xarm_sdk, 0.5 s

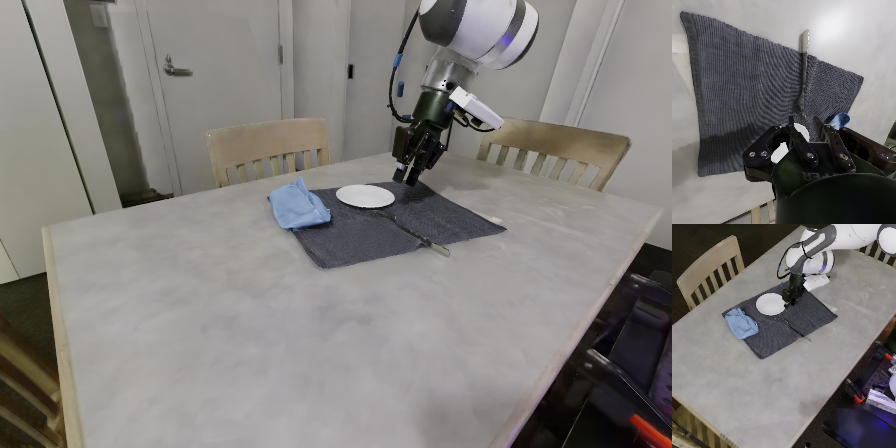R 583 -17 92, 7 33 -94, 9 94 34, 40. Camera 201 509 310, 66 -59 -46, -65 -76 4
arm.set_servo_cartesian([582.6, -16.9, 91.5, 160.1, 2.0, 173.8])
arm.set_gripper_position(384)

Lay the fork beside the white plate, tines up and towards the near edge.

arm.set_servo_cartesian([508.9, 34.0, 88.2, 180.6, -0.3, 177.4])
